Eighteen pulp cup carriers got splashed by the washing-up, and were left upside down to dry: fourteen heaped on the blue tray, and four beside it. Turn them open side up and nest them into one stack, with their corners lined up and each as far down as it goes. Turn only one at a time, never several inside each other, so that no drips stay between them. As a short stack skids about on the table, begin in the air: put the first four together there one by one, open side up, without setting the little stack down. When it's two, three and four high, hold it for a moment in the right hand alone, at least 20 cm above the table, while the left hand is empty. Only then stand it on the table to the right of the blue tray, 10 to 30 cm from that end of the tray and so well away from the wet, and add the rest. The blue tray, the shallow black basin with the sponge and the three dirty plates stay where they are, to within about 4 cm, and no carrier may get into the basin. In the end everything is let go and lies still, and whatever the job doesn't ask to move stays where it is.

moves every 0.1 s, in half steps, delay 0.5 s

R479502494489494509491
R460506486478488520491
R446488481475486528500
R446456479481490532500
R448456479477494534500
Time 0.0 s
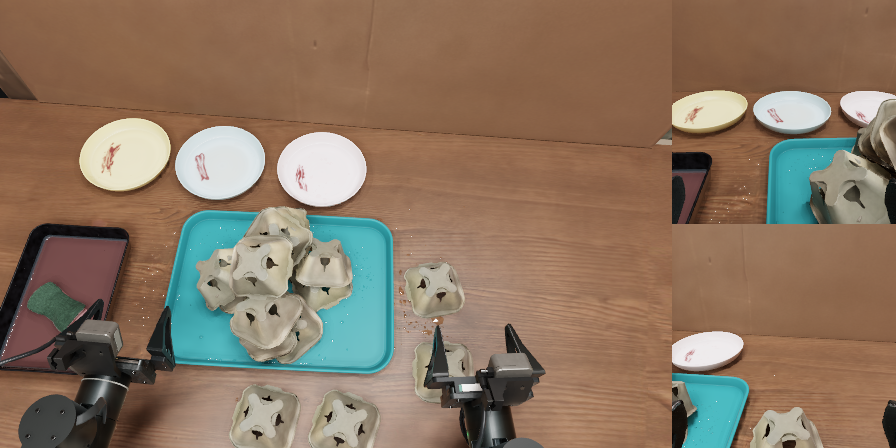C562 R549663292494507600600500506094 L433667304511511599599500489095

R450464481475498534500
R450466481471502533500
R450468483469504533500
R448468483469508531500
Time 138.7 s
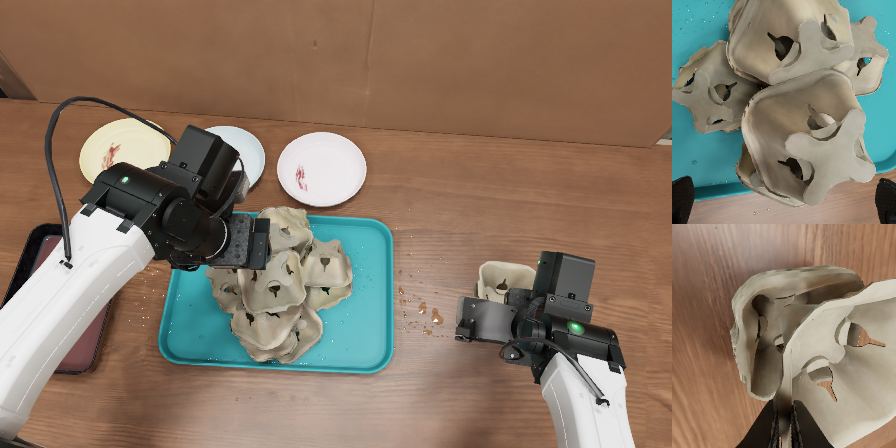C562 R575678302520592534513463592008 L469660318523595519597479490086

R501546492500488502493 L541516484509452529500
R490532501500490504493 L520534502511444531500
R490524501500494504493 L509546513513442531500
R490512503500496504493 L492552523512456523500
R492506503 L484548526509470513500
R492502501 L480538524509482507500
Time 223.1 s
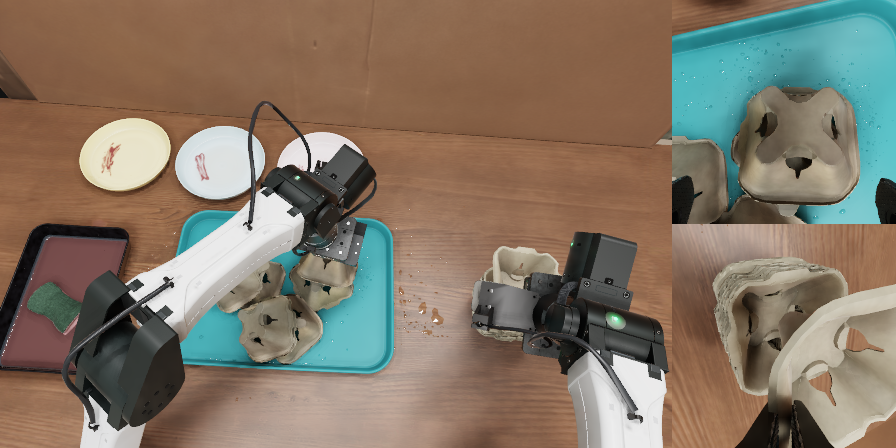C562 R576664303518591537515461591008 L499683333505597525596502473086

R506508495497496494492
R506508497497496494492
R504506498498496496492
R502504498
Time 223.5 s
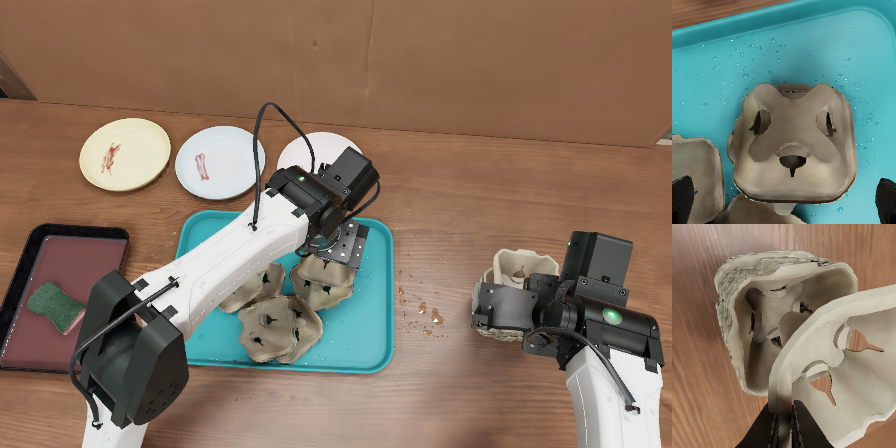C562 R576666302519592535515462591008 L499683333506597525596501473086

hold
hold
hold
hold
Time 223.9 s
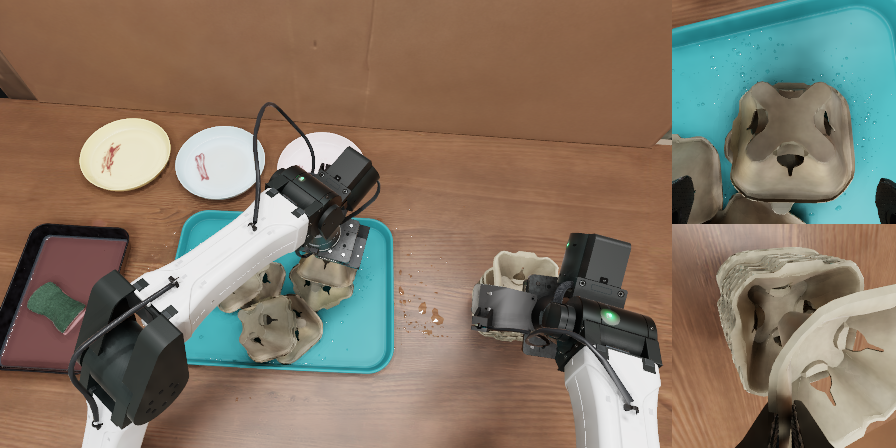C562 R577666302520592534513463592008 L500683333506597524596501472086

R502520500506500499492 L503530506500498498500
R502540498510500499492 L507560511
R499540490506498499492 L505568508498498498500
R499528490 L496570504494498501500
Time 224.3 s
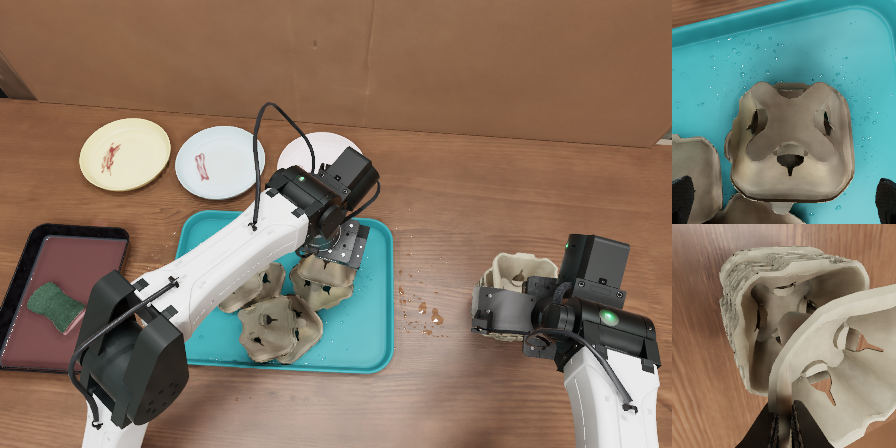C562 R577667302520592534512463592008 L500683333506597524596501472086

R502522498 L497560506
R500518498 L499548508
R500516496 L494544505
R500506498 L492530503
L490520503
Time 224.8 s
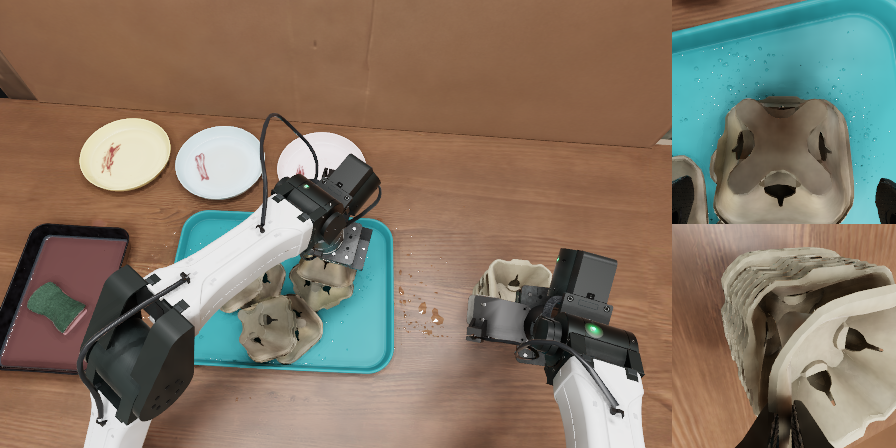C562 R577674302521591537511461591008 L502691335508596525596499472086

L490514503
L490512503
L490512503
L490512503
